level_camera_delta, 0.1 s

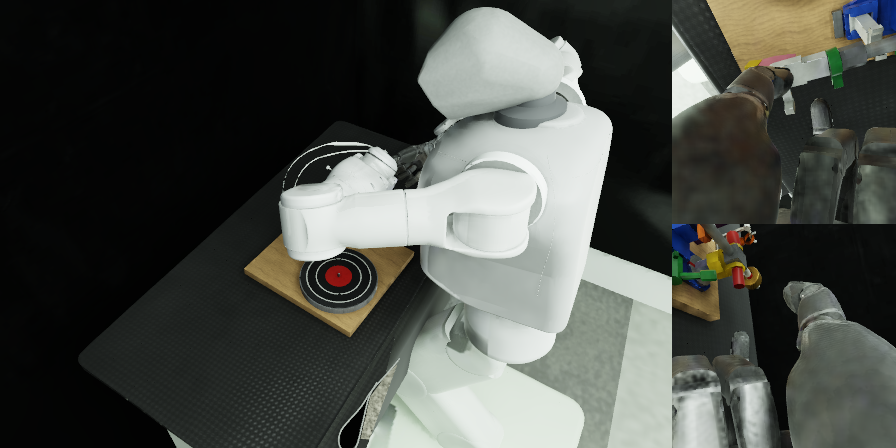R 134 917 1110, -86 13 -50, 11 -90 -43, 48, tips -48 -68 200, -44 -124 198, -21 -77 97, -3 -80 91, 17 -87 79. L 113 919 943, -16 98 -7, 10 8 99, 27, tips -44 83 195, -42 115 194, -20 80 101, 0 82 92, 19 85 84. Camera 1086, 1 71 70, 100 -1 0

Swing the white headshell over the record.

R500500500500500500502t500499500i500501500m500500500r500500500 L547496515493526509503t500500500i500500500r500500500
